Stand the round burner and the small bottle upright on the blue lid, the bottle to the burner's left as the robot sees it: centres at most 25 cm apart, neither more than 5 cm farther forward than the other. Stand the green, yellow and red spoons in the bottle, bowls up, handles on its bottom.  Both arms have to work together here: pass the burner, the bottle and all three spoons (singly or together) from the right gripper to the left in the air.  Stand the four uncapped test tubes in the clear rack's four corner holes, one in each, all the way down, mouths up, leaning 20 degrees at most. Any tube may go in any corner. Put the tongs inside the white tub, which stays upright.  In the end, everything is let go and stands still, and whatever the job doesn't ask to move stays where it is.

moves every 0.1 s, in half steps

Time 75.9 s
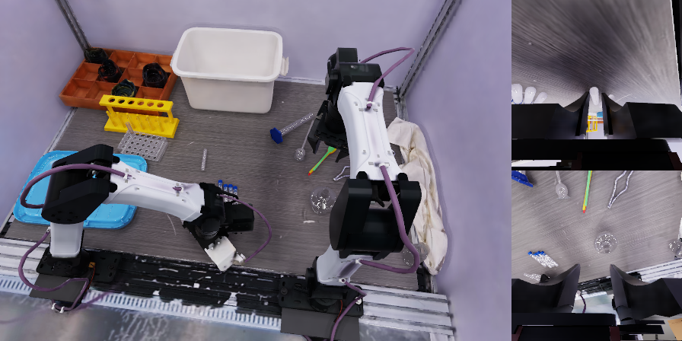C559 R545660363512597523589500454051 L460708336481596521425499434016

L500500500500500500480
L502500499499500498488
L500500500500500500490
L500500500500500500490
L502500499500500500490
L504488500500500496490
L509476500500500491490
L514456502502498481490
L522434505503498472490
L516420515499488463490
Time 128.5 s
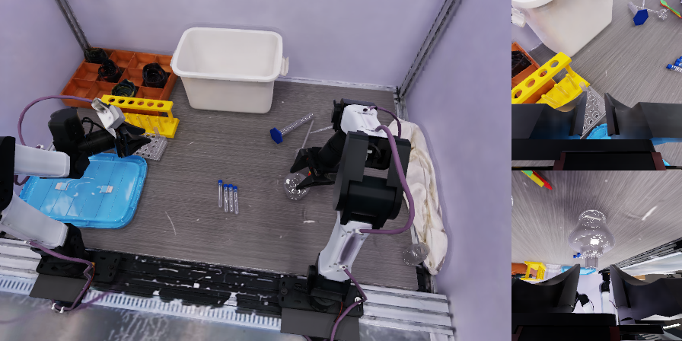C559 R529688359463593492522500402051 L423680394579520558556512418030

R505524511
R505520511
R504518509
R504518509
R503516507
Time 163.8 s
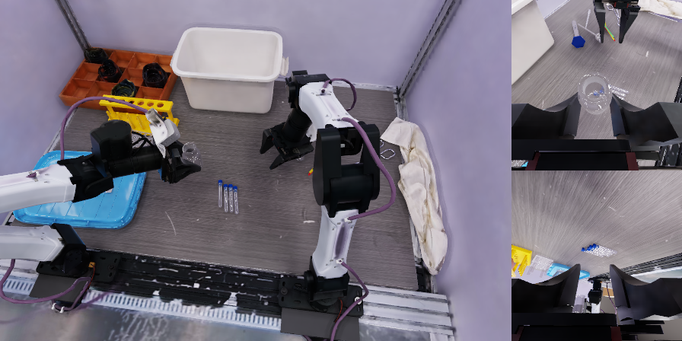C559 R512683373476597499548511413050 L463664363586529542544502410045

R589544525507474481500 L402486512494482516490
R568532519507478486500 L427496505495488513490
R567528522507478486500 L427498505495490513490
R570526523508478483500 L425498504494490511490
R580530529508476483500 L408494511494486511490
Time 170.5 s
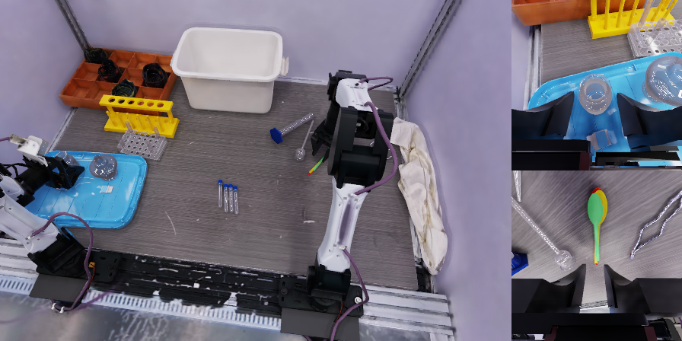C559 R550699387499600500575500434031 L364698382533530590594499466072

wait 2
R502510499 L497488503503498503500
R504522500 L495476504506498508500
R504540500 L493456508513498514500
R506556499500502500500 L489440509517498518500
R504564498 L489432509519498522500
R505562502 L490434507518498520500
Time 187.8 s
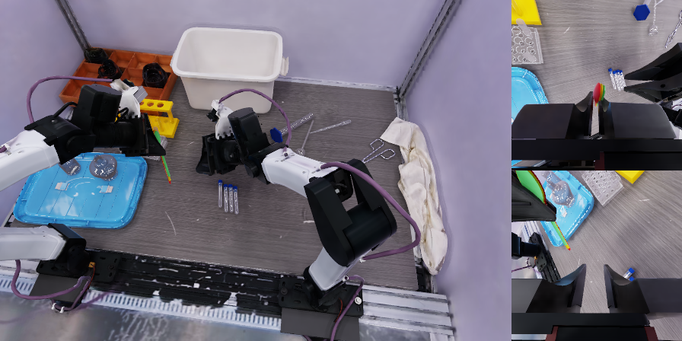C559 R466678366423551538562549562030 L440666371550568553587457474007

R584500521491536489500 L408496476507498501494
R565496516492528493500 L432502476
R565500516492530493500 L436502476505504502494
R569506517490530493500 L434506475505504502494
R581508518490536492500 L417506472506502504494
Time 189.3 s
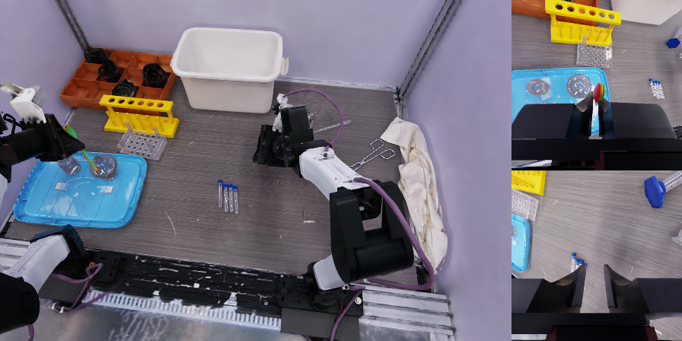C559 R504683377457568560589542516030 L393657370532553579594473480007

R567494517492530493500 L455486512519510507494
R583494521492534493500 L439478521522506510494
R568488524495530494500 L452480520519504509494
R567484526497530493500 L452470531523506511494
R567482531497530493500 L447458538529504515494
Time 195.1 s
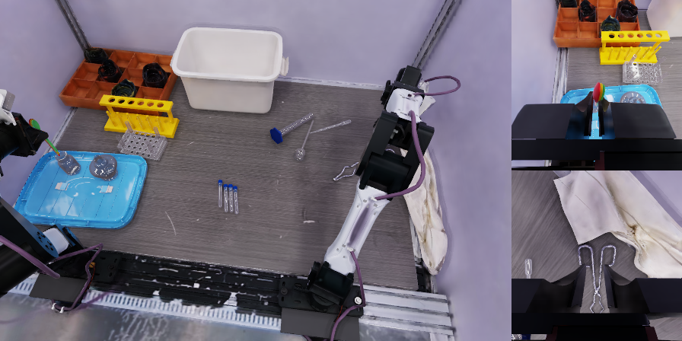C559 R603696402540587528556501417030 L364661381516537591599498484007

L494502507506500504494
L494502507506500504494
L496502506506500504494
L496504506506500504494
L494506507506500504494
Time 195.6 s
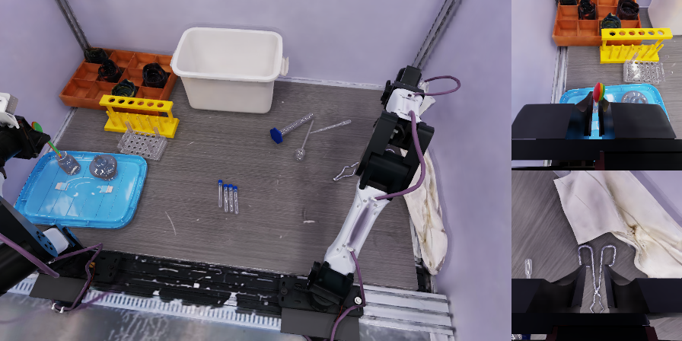C559 R603696402540587528556501417030 L364664381516537592599498483007

L494512507506500504494
L494514507506500504494
L494524507506500504494
L494528507506500504494
L493530508506500504494
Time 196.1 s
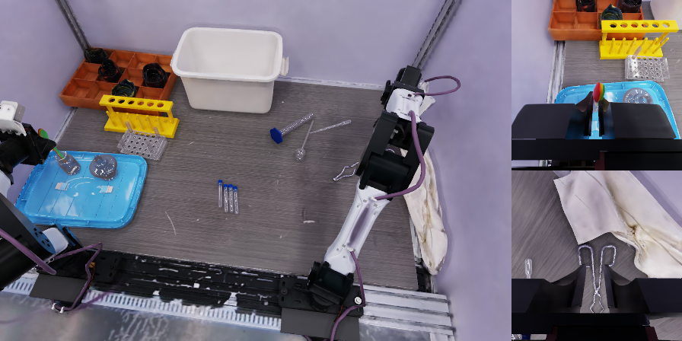C559 R603696402540587528556501417030 L365671381517538591599497483007

L493526508507500506494
L491518509507500506494
L491506509508500507494
L491502509508500507494
L491500509508500507494
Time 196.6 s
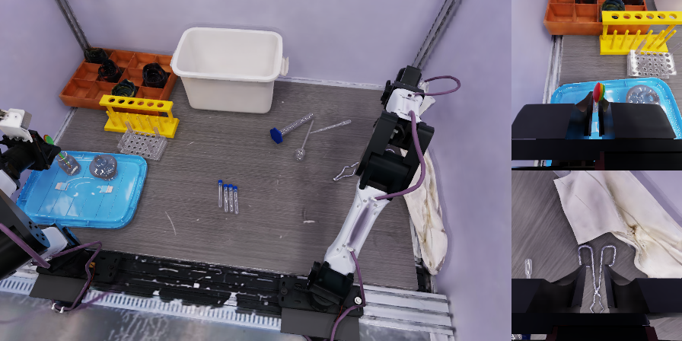C559 R603696402540587528556501417030 L365676381517537591599497483007

L493504508507500506494
L493506508507500506494
L494506507507500506494
L492502506507500506494
L493494508507500506494
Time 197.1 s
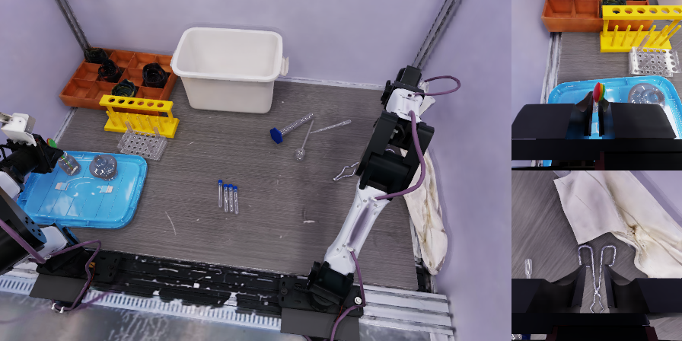C559 R603696402540587528556501417030 L365680381516537591599497483007

L493490508507500506494
L494490505506500504494
L495490504506500504494
L495492504
L495492504
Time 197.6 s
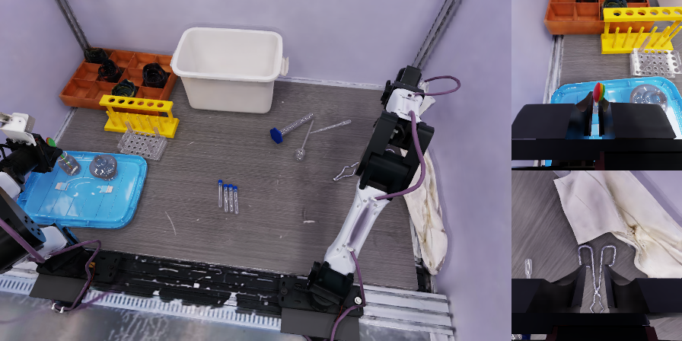C559 R603696402540587528556501417030 L364679382516536592599499483007

L496494502
L498496501
hold
hold
L504500500
L504500500
L504500500
L504500500
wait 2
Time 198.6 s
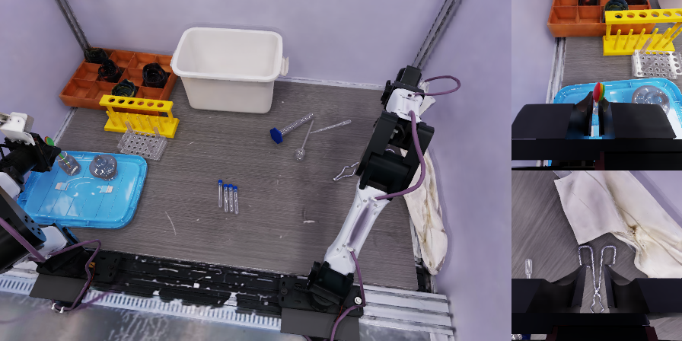C559 R603696402540587528556501417030 L363678382515535593599500484007

R500500500500500500508 L502500499499502498540
R500500500500500500508 L502500499499502498540
R500500500500500500506 L502500499497500499540
L500500500498500501516
L500500500498500501512
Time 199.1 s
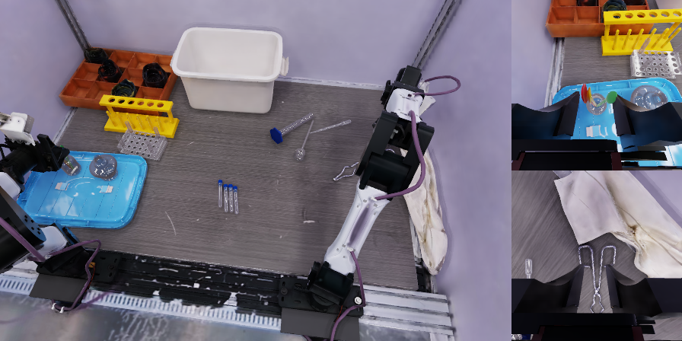C559 R604696402540587528556501417038 L364678382516534592599500483056

L498500501498500501506
hold
hold
L496498502
R502512499 L495488494
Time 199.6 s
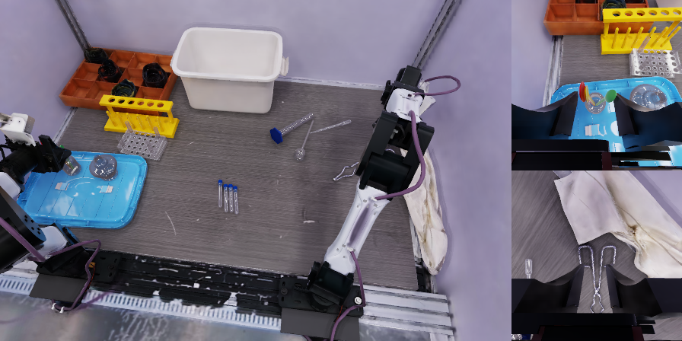C559 R604696402540587528556501417038 L364679382517536592598499483059

R504524498 L493480485
R503540497 L492466473
R501560493 L490452463
R498574486495500503500 L495444456501502502500
R496582482491500504500 L502446453496506500500
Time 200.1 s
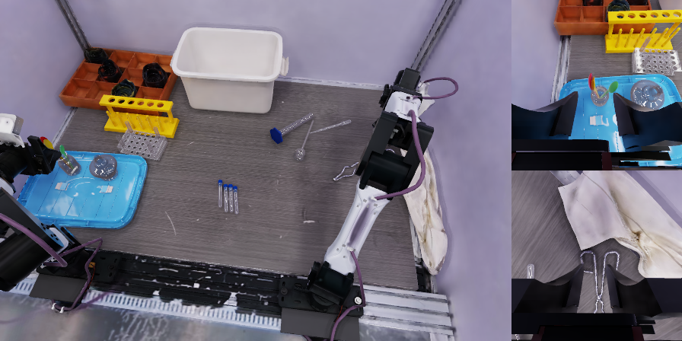C559 R604699404542585531556503417038 L361673376513536593599501486059

R496570482491500504500 L515452456486508498500
R496552482493500503500 L524458460479510497500
R496538482493500503500 L532464465468512497500
R495532480493500503500 L536470468462512500500
R495532480493500503500 L528488474467508500500
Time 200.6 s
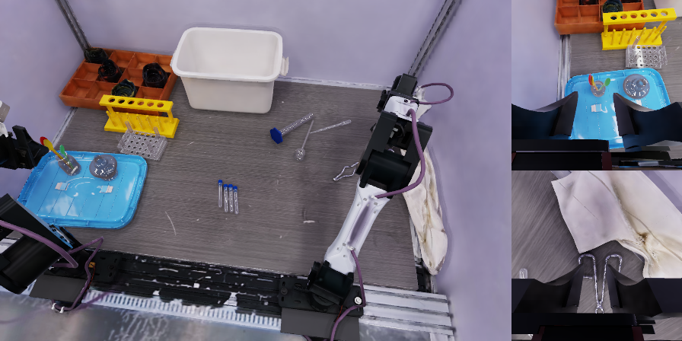C559 R605703404542585531556503417038 L362661372516546587598503481059

R494532478493500503500 L528500474464508499500
R495528480493500503500 L522506472464506499500
R498520486494500501500 L518494476466506502500
R501510493 L513492481476504505500
R500506496 L511496482478504504500
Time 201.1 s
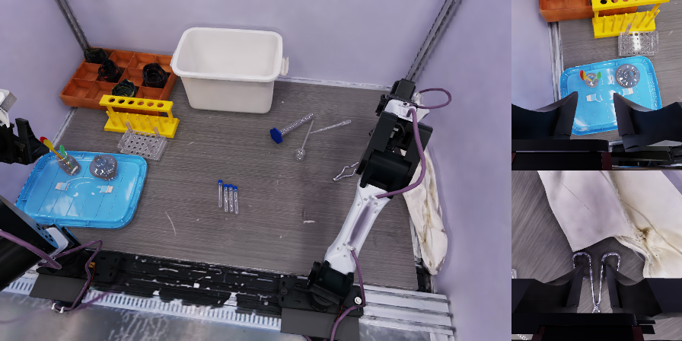C559 R604706402541587529556501417038 L365659369519560578597500475059

R499504498 L511500482478504504500
L510494484478506504500
R499502498 L509490487478508506500
L509488485478508506500
L507494486482506504500
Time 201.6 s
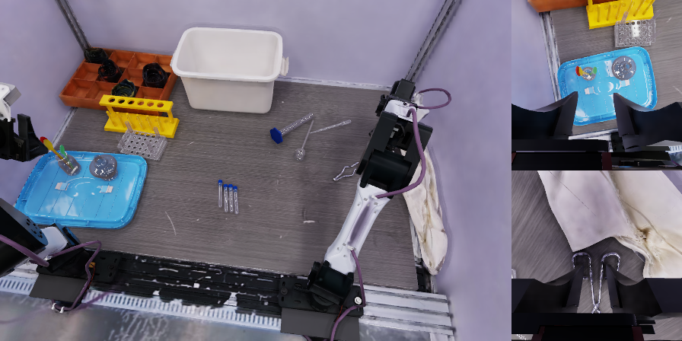C559 R604706402541587529556501417038 L367656368521568570596500471059

L508500488488502503500
L506504489492500502500
L503502492
L504500494
L503500497
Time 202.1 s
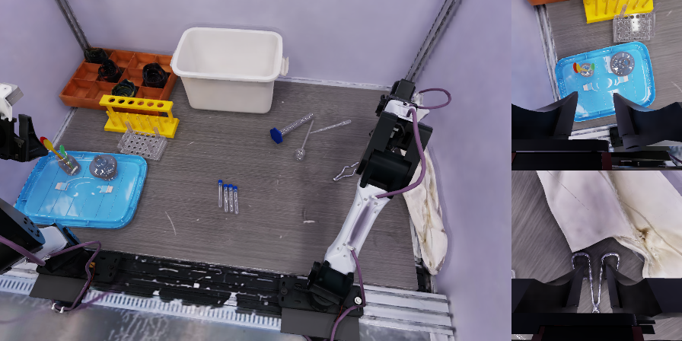C559 R604706401541586529556501417038 L367657367521571567596499471059

hold
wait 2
L500496500
L500496500
L500496500
hold
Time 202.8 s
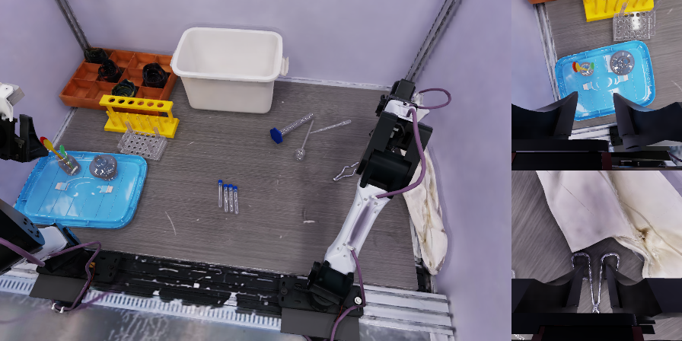C559 R604706401541586529556501417038 L367657366521572566596499470059

hold
hold
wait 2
R499502498499500503462
R499502498499500503462
R496502502501500502476
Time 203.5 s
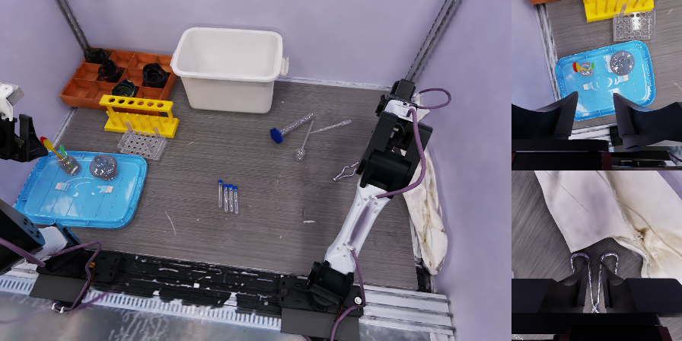C559 R605706401542586528556500417023 L367657366521572567596499470059

R496502502501500502479
R496502502501500502479
R497502499499500503479
R499488503503500501490
R498476505504500500490
R500452509510500498490
R500428513515498495490
R486394517524492491490
R469362523531486486490
R444330530542476481490
R452338540542476481490
R467366544539480484490
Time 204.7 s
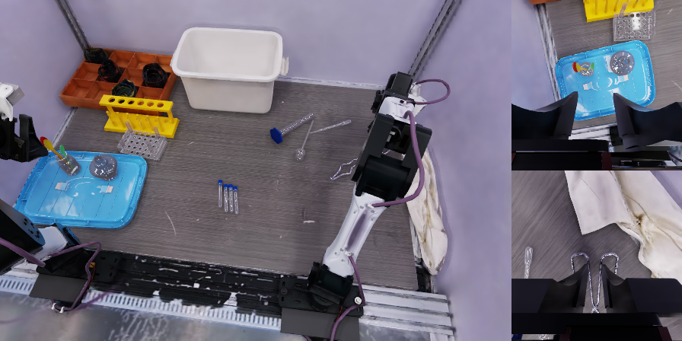C559 R598694401542583537562503421023 L367657366521572567596499470059

R462372546541478483490
R441372538542472481490
R414346537547462478490
R430344543548468480490
R461358549547478483490
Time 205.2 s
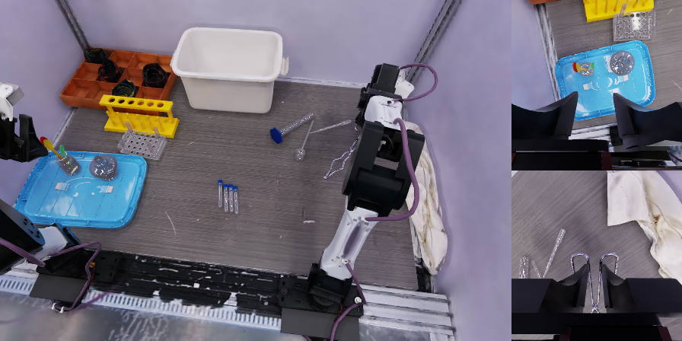C559 R586682404540575552574508433023 L367657366521572567596499470059

R463362544547478483490
R443364535546472481490
R416342532551464477490
R428344535550468479490
R455358536545478484490
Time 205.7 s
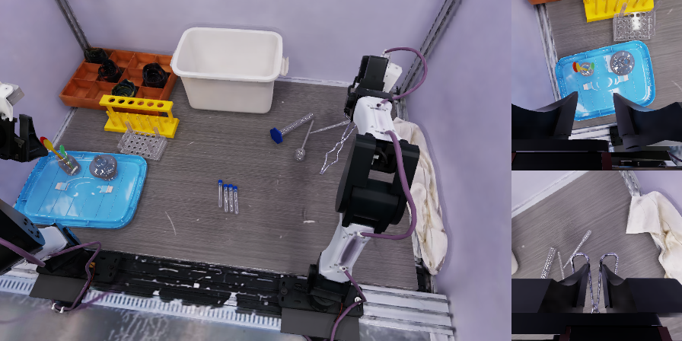C559 R575670408535565567583511446023 L367657366521572567596499470059

R458360533548478485490
R441356529549474482490
R444364526545476484490
R423334529553470482490
R447354524549476486490
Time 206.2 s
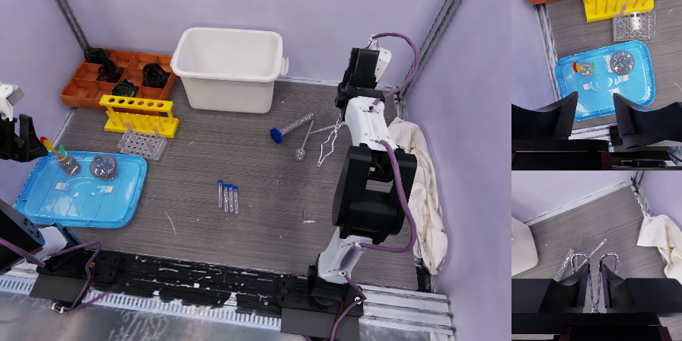C559 R567659411530555578590512457023 L367657366521572567596499470059

R436344523552474485490
R422332523558470482490
R433350518552474485490
R421334519557470485490
R450356512550480488490
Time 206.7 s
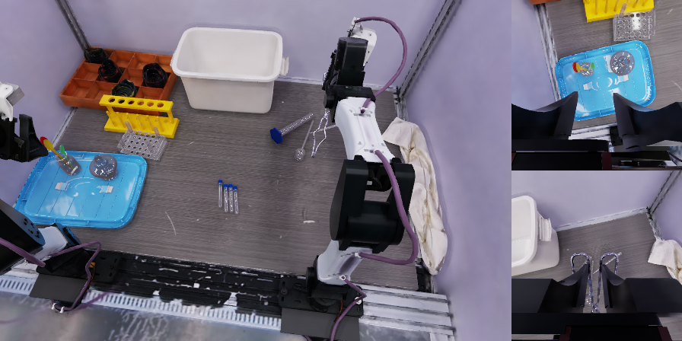C559 R555646415521541589595511472023 L367657366521572567596499470059

R435342512553476487490
R449358508548480489490
R429332508556474487490
R449342504553480491490
R462350500549486493490
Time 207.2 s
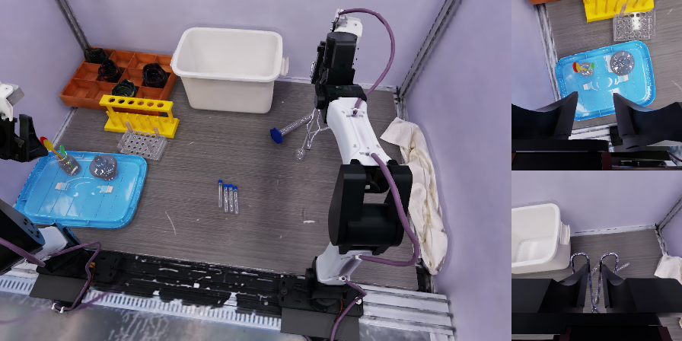C559 R546640417513532594598509483023 L367657366521572567596499470059

R448326502558482491490
R458338500554484493490
R462344498550486494490
R479354492547490496490
R458324495555484495490
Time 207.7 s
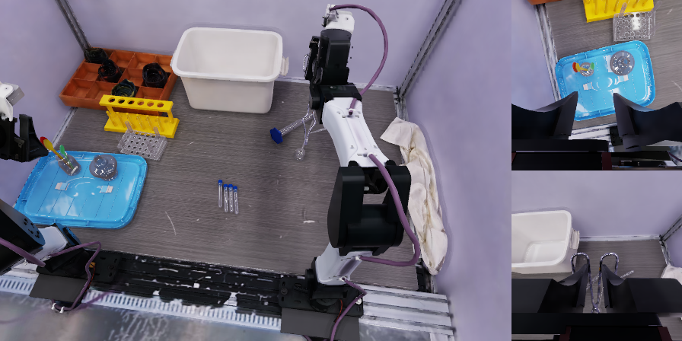C559 R542636419509526596599507489023 L367657366521572567596499470059

R460326494555486495490
R462330493553486495490
R475344489549490497490
R458324491555484495490
R460328490553486495490
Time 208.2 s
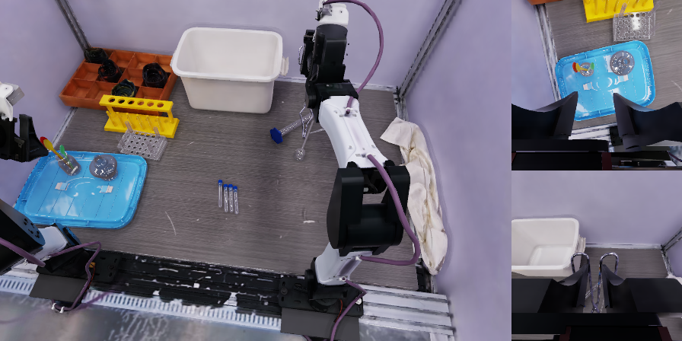C559 R537630421505520598600505494023 L367657366521572567596499470059

R462332489554486497490
R474350486548490500490
R457334487554484497490
R460338485551486496490
R462342484549486497490
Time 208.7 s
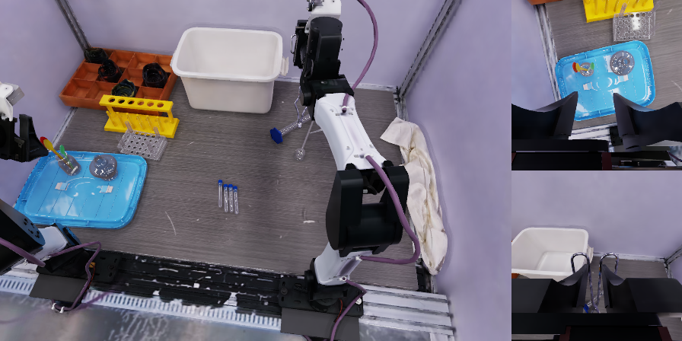C559 R531622422500511599600503500023 L367657366521572567596499470059

R475356483546490499490
R457340487554484497490
R458346486550486499490
R462350484550486499490
R475368485544490500490
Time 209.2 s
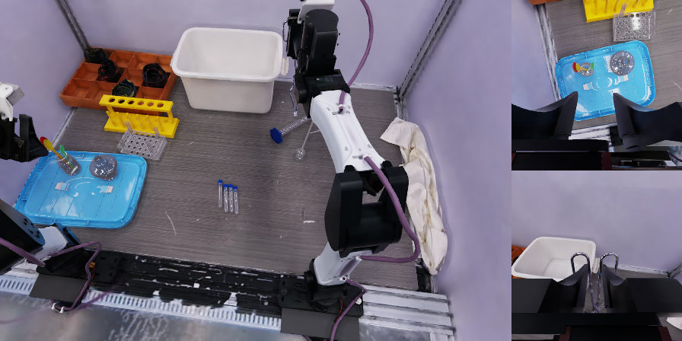C559 R526614422495502600600501505023 L367657366521572567596499470059

R488390484538494500490
R490396483533494500490
R490398483534494502490
R492402484531494501490
R492412484528496503490
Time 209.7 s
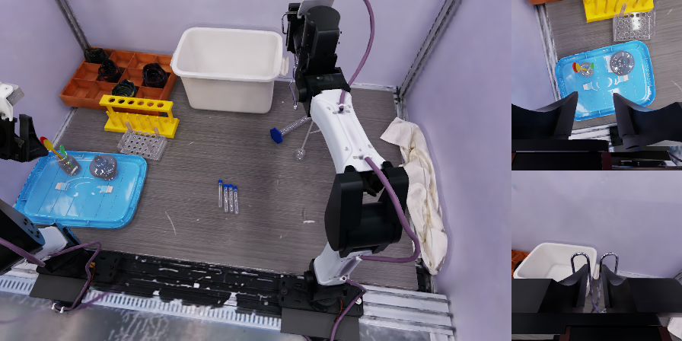C559 R526608423493495600600500507023 L367657366521572567596499470059

R496428482523496503490
R499448483516498501490
R501468488510500502490
R503492497
R502512504
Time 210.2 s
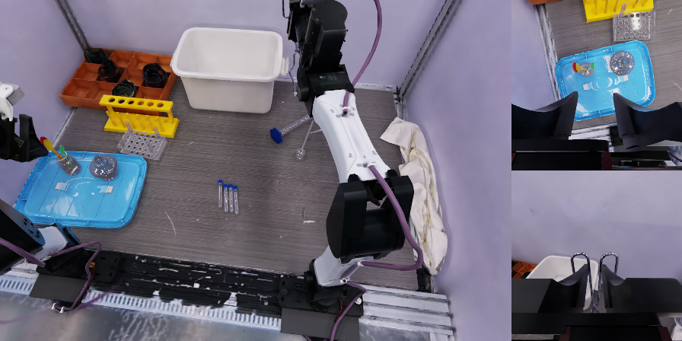C559 R525598420492484598600500508023 L367657366521572567596499470059

R501522506493500499490
R501522506493500499490
R501522506493502499490
R501522506493500499490
R501522506493500499490
R499520507494500501490
R501518506
R501514506
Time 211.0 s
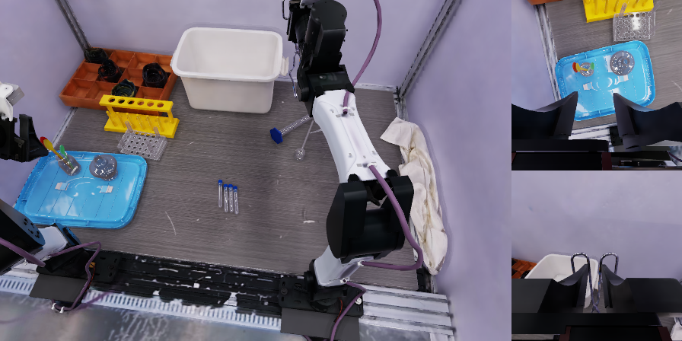C559 R525599420492486599600500508023 L367657366521572567595499470059

R501512506
R501512506
R500510504
R501504502
hold
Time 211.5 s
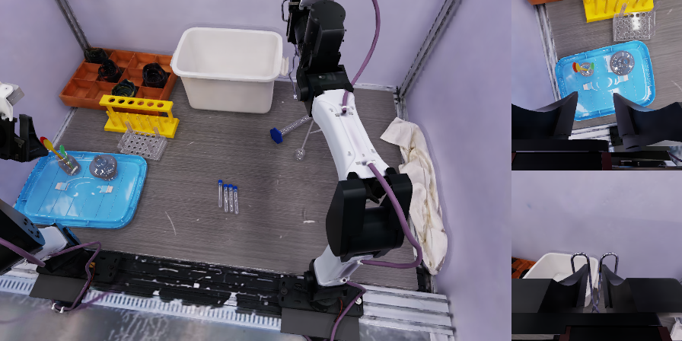C559 R525600421492487599600500508023 L367657366521572567595499470059

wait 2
R490496522504504500490
R478492543510506498490
R466484569514510498490
R462470579522514499490
R465454578526518499490
R486444546526518499490
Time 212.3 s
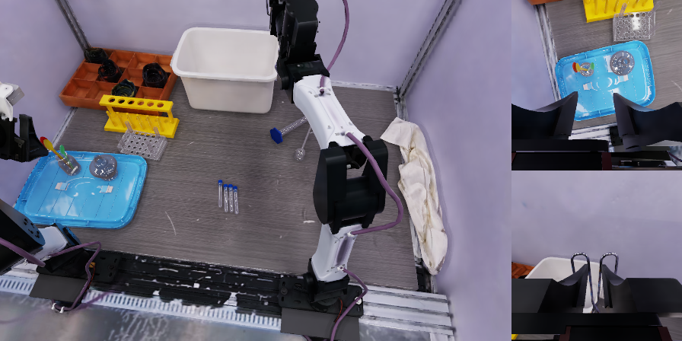C559 R516605435494485599600499506023 L367657366521572567595499470059

R490440544526518499490
R489442549527520501490
R480440566529520502490
R472474572522518501490
R471506571513516500490
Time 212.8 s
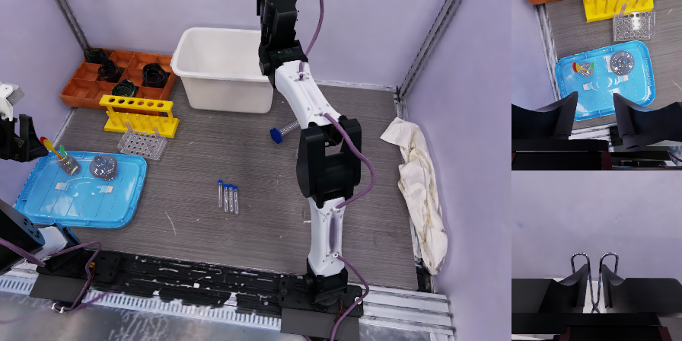C559 R510601448501474597600500499023 L367657366521572567595499470059

R477518561509516500490
R486526551507514501490
R491532537505512502490
R495530527505510502490
R495536522503508503490
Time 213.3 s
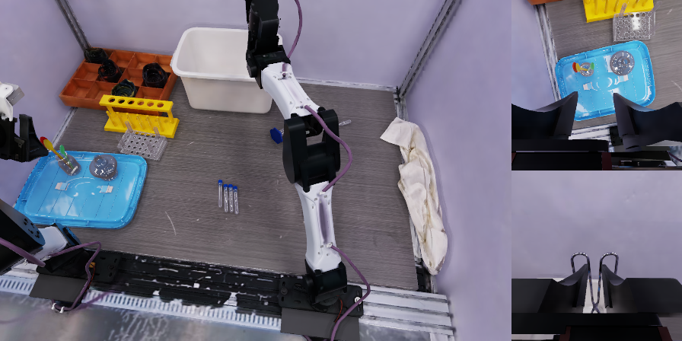C559 R506614459506477597600499494023 L367657366521572567595499470059

R495540522503506503490
R493536519503504503490
R491544519502504504490
R489552520499504503490
R489550520500504504490
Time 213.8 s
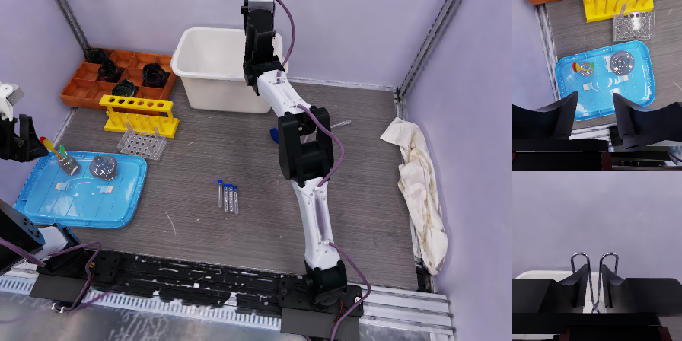C559 R505628463507482598600498493023 L367657366521572567595499470059

R489558523498502505490
R489558523498502505490
R490544522501502506490
R490542522498502505490
R491536519496504506490
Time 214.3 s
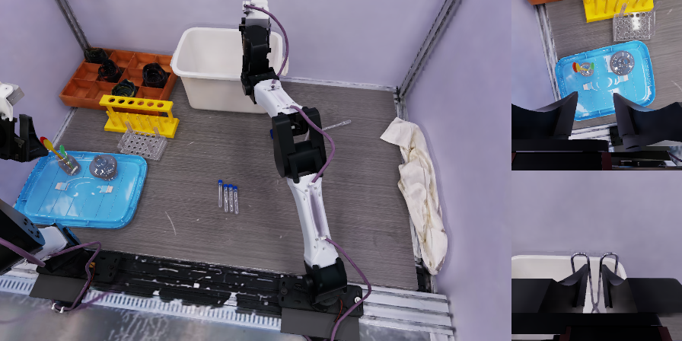C559 R503644468507489599600498493023 L367657366521572567595499470059

R494522516498504505490
R497524512494504505490
R498524510489502505490
R500526509489502505490
R501518506491502504490
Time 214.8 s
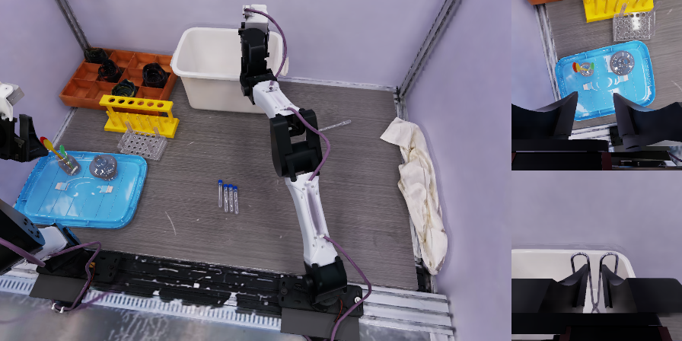C559 R502651471507495600600499493023 L367657366521572567595499470059

R501518506491502504490
R503516505492502502490
R503512507493504503490
R505512506492504502490
R505512506493504503490
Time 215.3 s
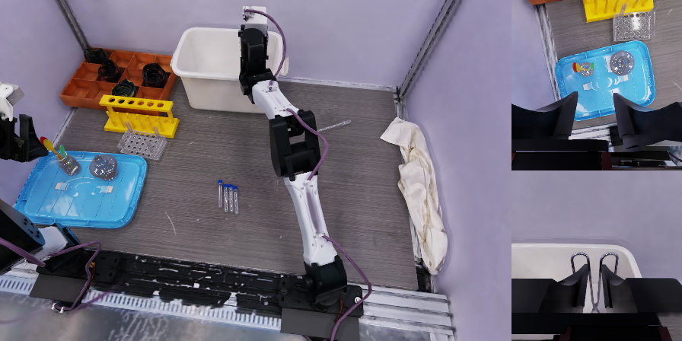C559 R502655472507501600600500493023 L367657366521572567595499470059

R507514506492504502490
R507508506495504503490
R506502504
R508496503
R507492501
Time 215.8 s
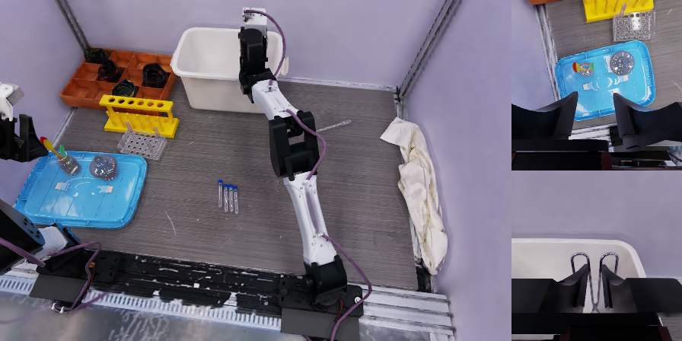C559 R501658472507505600600500493023 L367657366521572567595499470059

R508490503
R508488503
R508488503
R507494501
R506498499
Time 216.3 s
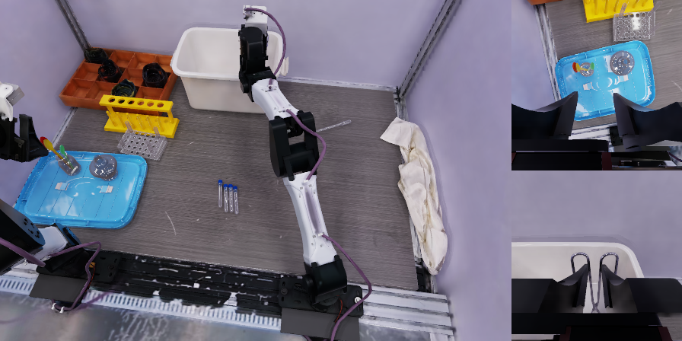C559 R502656472508504600600501492023 L367657366521572567595499470059

R504502498
hold
hold
hold
hold
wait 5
